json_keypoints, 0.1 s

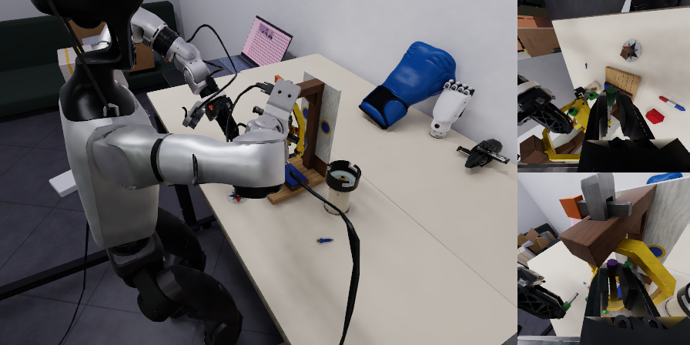R 342 -15 201, 70 65 -29, 62 -76 -21, 15. L 247 49 138, 16 -70 -70, -2 70 -71, 13. Camera -11 -546 585, 36 67 -65, 88 -48 -1
{"right": {"points": [258.4, -93.1, 235.8, 331.8, -1.9, 204.2, 353.1, -28.1, 196.9]}, "left": {"points": [227.7, 133.2, 221.6, 246.8, 60.7, 126.4, 247.3, 37.7, 149.6]}}

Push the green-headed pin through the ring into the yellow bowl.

{"right": {"points": [263.9, -92.7, 236.4, 339.6, -6.0, 200.8, 351.8, -21.1, 195.9]}, "left": {"points": [227.8, 133.3, 221.6, 246.9, 56.4, 131.0, 247.2, 42.3, 145.2]}}
